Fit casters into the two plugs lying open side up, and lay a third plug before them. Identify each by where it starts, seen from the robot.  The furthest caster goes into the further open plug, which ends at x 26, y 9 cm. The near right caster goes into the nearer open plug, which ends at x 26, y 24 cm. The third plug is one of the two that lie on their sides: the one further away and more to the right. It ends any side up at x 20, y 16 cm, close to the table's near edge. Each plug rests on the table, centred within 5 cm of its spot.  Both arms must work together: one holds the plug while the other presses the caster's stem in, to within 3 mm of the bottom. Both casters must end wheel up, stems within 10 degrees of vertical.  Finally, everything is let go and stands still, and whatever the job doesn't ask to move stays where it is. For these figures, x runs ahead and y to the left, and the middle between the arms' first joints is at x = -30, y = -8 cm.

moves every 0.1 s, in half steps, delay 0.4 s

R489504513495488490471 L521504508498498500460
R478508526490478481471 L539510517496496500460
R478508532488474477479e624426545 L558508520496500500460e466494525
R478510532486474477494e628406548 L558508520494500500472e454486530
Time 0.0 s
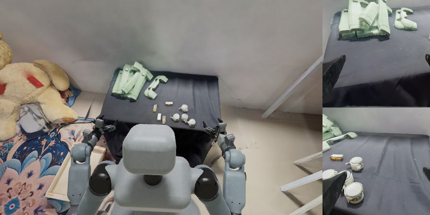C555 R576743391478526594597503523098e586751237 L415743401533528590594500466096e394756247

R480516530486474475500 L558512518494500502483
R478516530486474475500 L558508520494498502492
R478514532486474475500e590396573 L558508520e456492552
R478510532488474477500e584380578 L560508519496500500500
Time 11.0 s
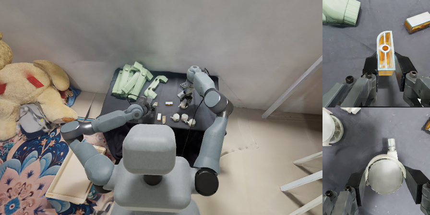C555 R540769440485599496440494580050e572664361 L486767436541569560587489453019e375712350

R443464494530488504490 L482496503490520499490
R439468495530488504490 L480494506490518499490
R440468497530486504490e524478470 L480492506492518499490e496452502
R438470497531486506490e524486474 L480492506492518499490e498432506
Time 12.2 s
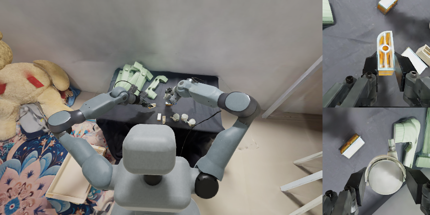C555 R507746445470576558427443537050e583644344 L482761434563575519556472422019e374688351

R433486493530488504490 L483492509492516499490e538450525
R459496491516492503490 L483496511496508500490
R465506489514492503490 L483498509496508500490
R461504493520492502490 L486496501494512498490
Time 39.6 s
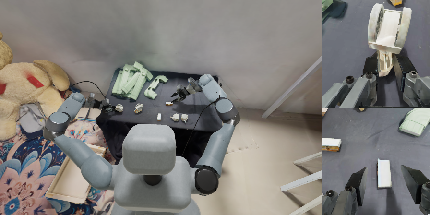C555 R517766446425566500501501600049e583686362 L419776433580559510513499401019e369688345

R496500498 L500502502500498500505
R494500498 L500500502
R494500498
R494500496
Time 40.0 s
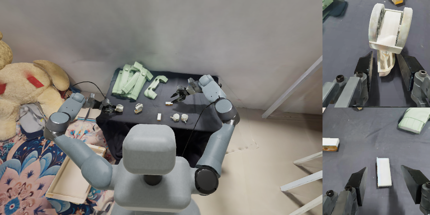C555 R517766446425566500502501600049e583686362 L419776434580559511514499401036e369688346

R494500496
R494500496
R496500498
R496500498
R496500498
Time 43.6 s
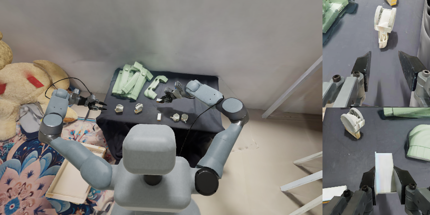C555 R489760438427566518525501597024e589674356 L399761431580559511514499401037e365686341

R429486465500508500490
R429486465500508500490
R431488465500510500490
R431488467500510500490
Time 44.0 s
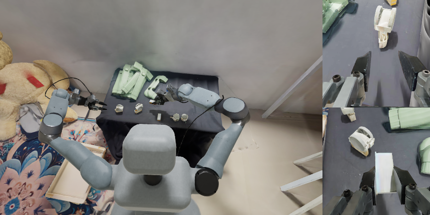C555 R476757433429566524534502594024e587671356 L399761431580559511514499401037e365686341

R431490465500508500490
R429492467500508500490
R429496467500510500490
R431498467500510500490
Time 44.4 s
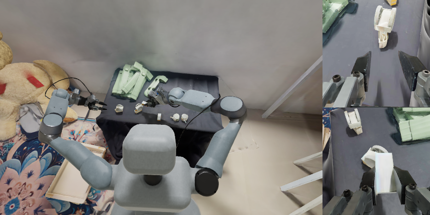C555 R463755428431566530542502591024e583669358 L399761431580559511514499401037e365686341

R431504465498510500490
R431508469500510500490
R436522471500510500490
R440532471500510500490e456542525 Le504494506
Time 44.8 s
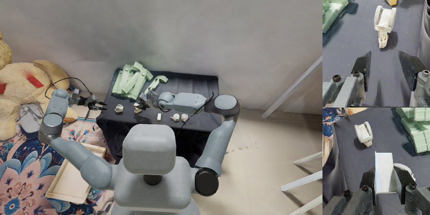C555 R449754423434566536549502587024e575670362 L399761431580559511514499401037e365686341

R456550477498510500490e466558525 Le507492508
R469560482498510502490 L496502498
R485540493498506502490
R496536496498506500490
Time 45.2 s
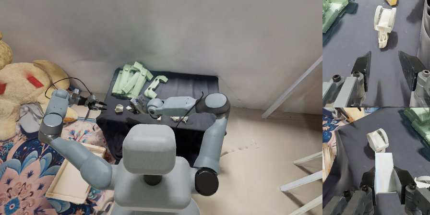C555 R438757419437566542556500583024e567673366 L400761431580559511515499401037e366686341

R500538504500508500490
R498546496500506500490e496554506
R500530500e504550504
R500522500
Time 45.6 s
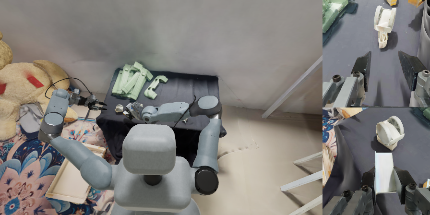C555 R434766417439566545560502580024e562682369 L399761431580559511514499401037e366685342

R502516506
R502518504
R502518502
R500518500e500524500
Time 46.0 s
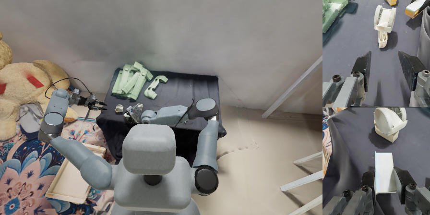C555 R433773416440566546562502578024e561689370 L399761431580559511514499401037e366685342

R500516502e502526500
R500516502
R502510506
R502506504500502500523
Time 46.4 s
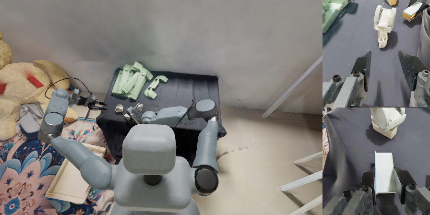C555 R433777416440566546562502578024e561692370 L399761431580559511514499401037e366685342

R502502502500502500523
R500502500500500500520
R500500500500500500507
hold
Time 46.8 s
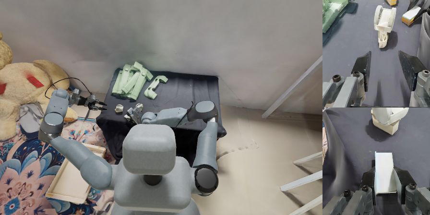C555 R433779416441566546563502578032e562694370 L399761431580559511514499401037e366685342

hold
hold
R500472500
R500442500
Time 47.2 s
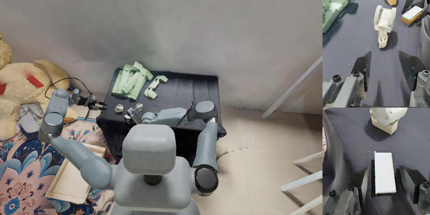C555 R434779416441566547563502578046e562694370 L399761431580559511514499401037e366685342

R500422502
R504424500
R513430485
R522434476e537480487
R529444466e545484484
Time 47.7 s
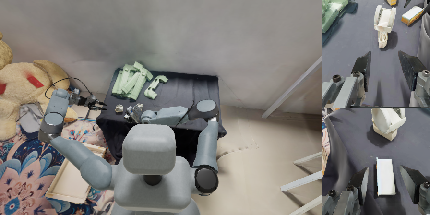C555 R434770416441566546563502578046e563690370 L399761431580559511514499401037e366685342

R535452457
R520472472
R505490490
hold
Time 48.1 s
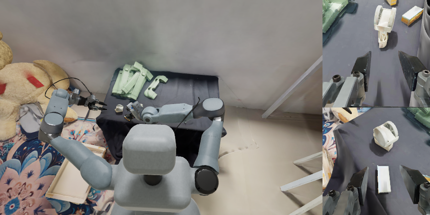C555 R439756411441566547563502577046e569684367 L399761431580559511514499401037e366685342

hold
hold
hold
hold
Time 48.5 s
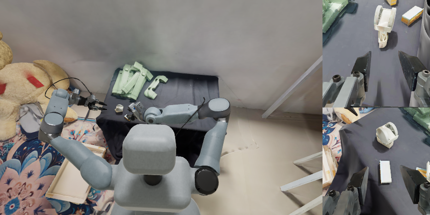C555 R440754408441566547563502578046e573682366 L399761431580559511514499401037e366685342

hold
hold
hold
hold
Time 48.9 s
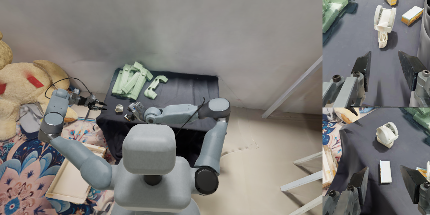C555 R440754408441566546563502578046e573682366 L399761431580559511514499401037e366685342

hold
hold
hold
hold
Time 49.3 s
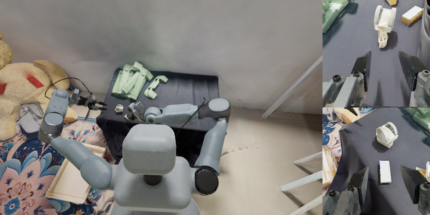C555 R440754408441566547563502578046e573682366 L399761431580559511514499401037e366685342

done
